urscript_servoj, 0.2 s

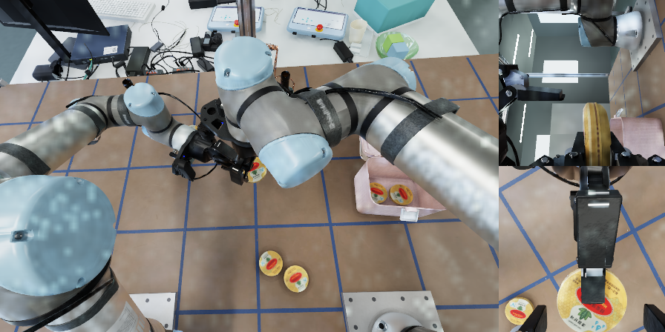R joints 118 -83 93 -101 -91 -34, 421 0 266, -1 0 -100, 88 -47 0, 88. L joints -90 -121 -92 -146 29 -93, 427 13 239, -47 -88 0, -1 0 -100, 22. Camera 183 -16 789, 41 4 -91, -2 -100 -5
servoj([2.0519, -1.4412, 1.6294, -1.7695, -1.5824, -0.5917]) # right
rq_move(1) # right
servoj([-1.5670, -2.1100, -1.5981, -2.5525, 0.5144, -1.6173]) # left
rq_move(192) # left

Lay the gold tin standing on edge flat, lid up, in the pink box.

servoj([2.0540, -1.4358, 1.6495, -1.7939, -1.5823, -0.5898]) # right
rq_move(255) # left
